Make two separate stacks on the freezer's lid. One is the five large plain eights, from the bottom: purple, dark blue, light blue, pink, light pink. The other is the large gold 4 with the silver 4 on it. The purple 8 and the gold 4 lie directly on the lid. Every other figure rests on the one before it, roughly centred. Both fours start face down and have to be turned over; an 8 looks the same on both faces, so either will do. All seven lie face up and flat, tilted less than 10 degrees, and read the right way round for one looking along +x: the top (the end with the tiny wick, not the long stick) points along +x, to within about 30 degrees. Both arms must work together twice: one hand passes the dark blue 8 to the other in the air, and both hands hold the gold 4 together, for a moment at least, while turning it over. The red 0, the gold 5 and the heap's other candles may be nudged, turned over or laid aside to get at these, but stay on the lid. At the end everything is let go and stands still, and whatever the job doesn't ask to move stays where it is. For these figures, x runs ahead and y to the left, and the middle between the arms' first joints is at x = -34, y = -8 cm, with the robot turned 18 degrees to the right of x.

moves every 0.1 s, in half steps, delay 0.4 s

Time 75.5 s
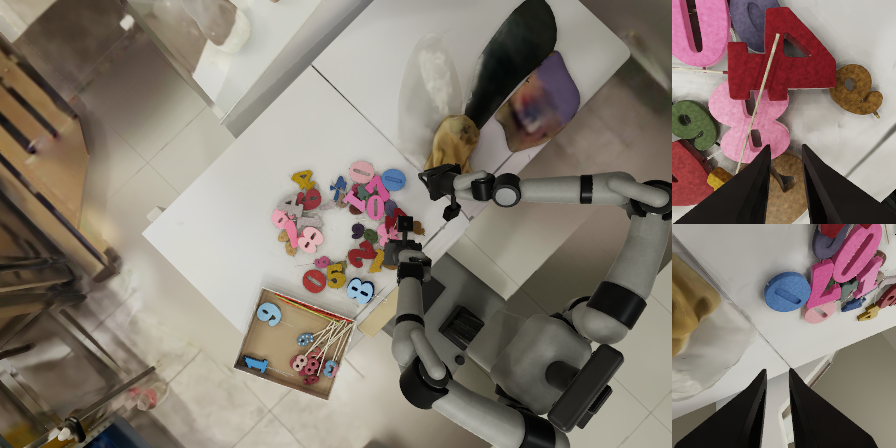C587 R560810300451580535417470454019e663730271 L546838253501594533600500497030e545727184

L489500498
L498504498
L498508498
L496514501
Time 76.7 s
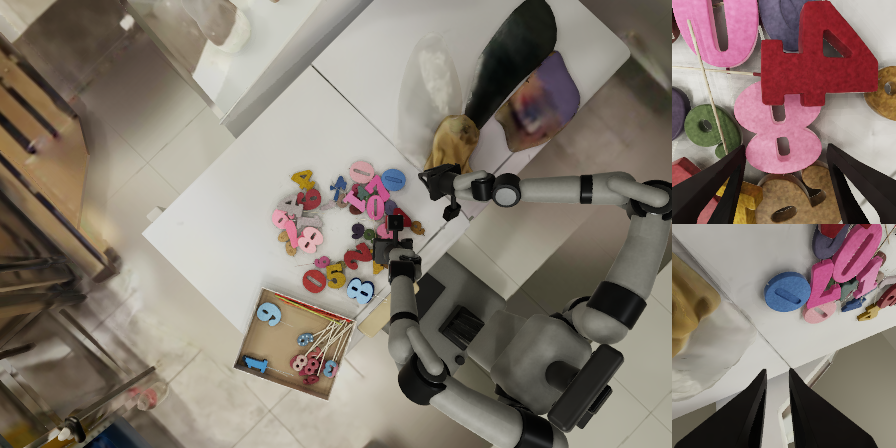C587 R560810300451580535417470454019e663730271 L542841254501594533600500498066e544729185

L499504496498500500460
L500504498500500500460
hold
hold
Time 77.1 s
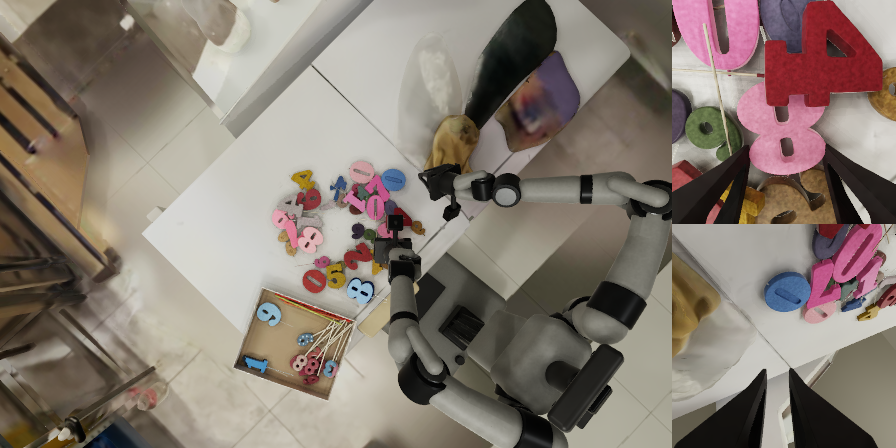C587 R560810300451580535417470454019e663730271 L541841255501594533600500497059e544730185

L499500496496500501490
L501496496494500501490
L501484496488500500490
L501474494482500499490
L503466493481502497490
L506460497483504497490
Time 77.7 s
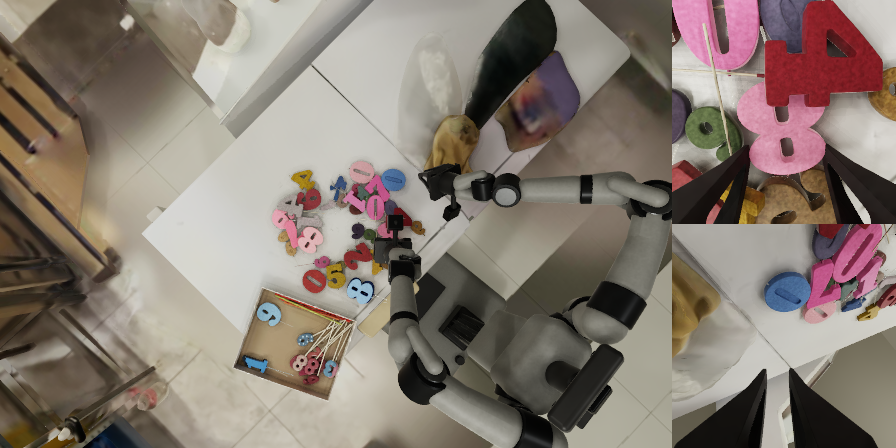C587 R560810300451580535417470454019e663730271 L541841255500594533600501497059e544729186

L506466489489508498490
L507474481498510498490
L509482466502512498490
L502486461506512499490
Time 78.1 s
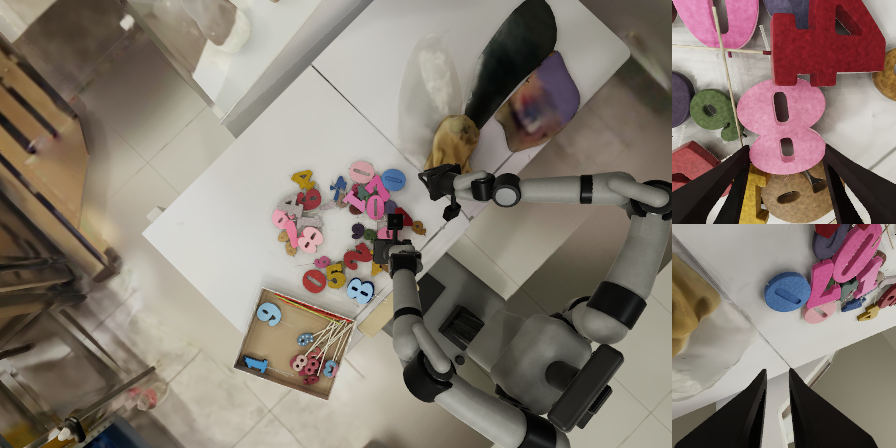C587 R560810300451580535417470454019e663730271 L541838251501598519600500496059e547727187

L497486460506512499490e479484449
L500484464506510497490e479488449
L499486480506504497490
L502478486504504497490
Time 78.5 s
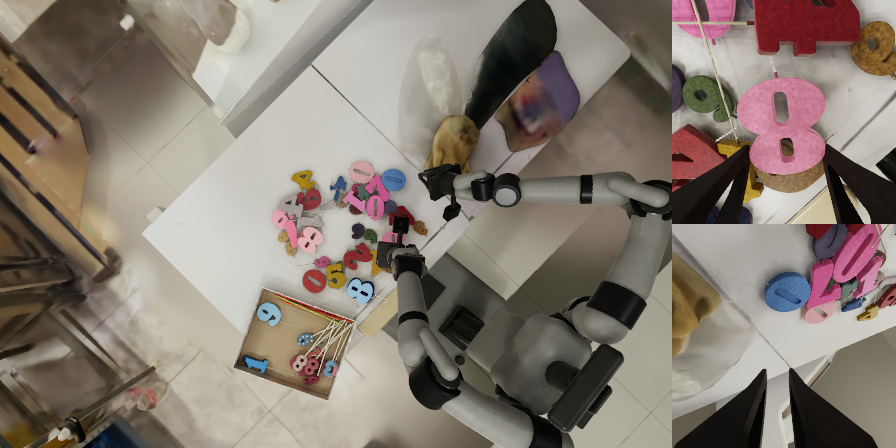C587 R560810300451580535417470454019e663730271 L543834247504598517599498489059e548722184

L504464487504506499490
L501460492
L496466499e500486474
L498478500e495496483
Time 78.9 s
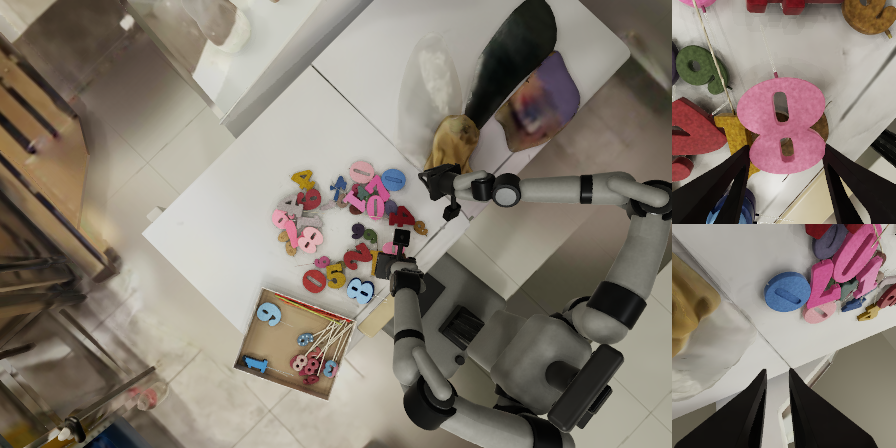C587 R560810300451580535417470454019e663730271 L543832240506598519598498483059e545719176

L502490502
L504498499
hold
hold
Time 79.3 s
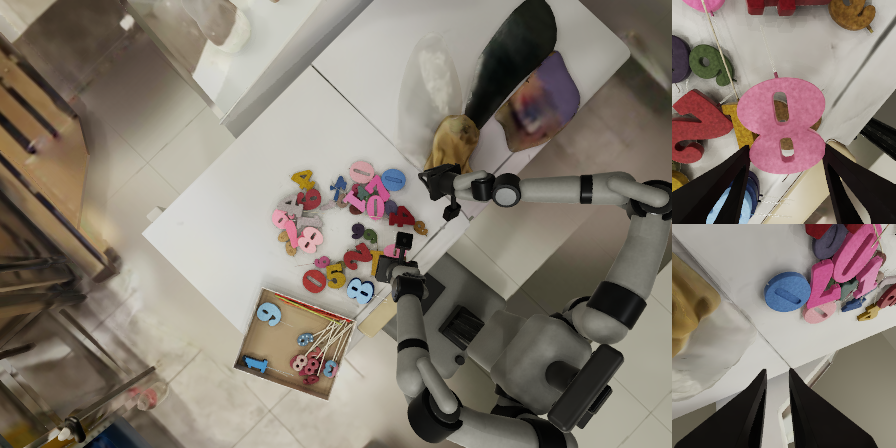C587 R560810300451580535417470454019e663730271 L543826239505598521598499481059e546716172

hold
hold
hold
hold
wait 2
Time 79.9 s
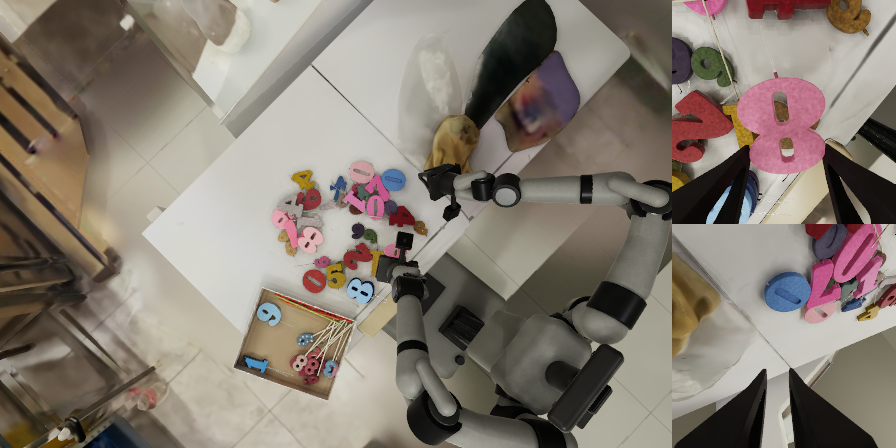C587 R560810300451580535417470454019e663730271 L543825238506598521598498481059e546716172

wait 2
L498498500500504500490
L498498498500506500490
L493494497502514498490
L489490496502522498490
L481486495502528500490
L479486493502532500490
L476486492502534500490e496496474
L474486492504536499490e491498473
